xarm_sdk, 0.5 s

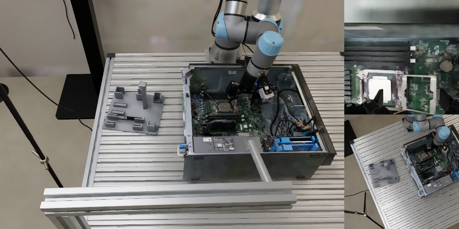R 315 12 55, 1 -17 -99, -1 99 -17, 88. Camera 1114 -287 954, -64 2 -77, 3 100 0
arm.set_servo_cartesian([315.3, 12.1, 54.6, -170.3, 0.3, -179.6])
arm.set_gripper_position(850)

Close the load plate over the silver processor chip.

arm.set_servo_cartesian([316.0, -4.1, 84.2, -170.4, 0.2, -179.5])
